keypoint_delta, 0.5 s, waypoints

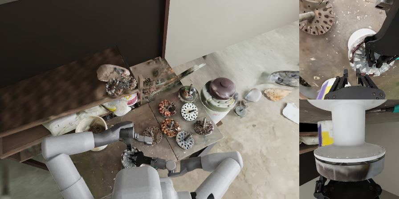R -124 1137 242, -94 24 25, -26 0 -97, 15. L -127 1107 303, 0 100 0, -2 0 -100, 20. Camera 1276, -1 87 50, 100 1 0

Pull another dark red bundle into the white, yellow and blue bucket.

R500500500496499485504499514 L508539496499499494500500503
